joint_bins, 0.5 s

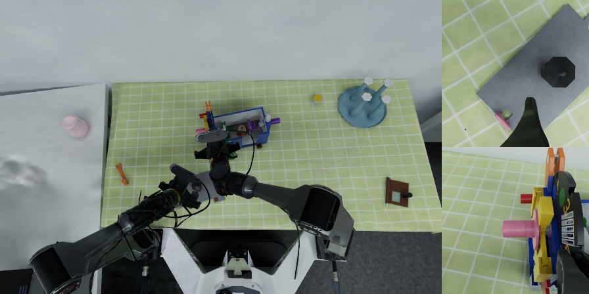R joints 66 111 -76 -66 45 97, 324 67 149, 77 15 -62, 19 -98 0, 5. L joints -49 60 -26 15 38 -31, 160 161 94, 33 -19 -92, -49 -87 0, 53. Camera -4 -1 999, 33 5 -94, 0 -100 -6

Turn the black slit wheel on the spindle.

128 128 129 129 127 128 30 128 128 128 128 128 128 138
